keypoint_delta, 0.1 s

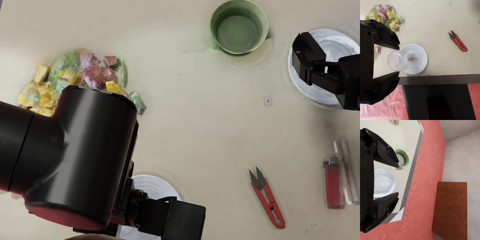R 225 762 331, -14 58 80, 99 0 16, 82. L -96 839 67, 0 100 1, -22 1 -97, 72. Camera 887, 0 97 24, 100 0 0

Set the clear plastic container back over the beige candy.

L539505500511500540492501460
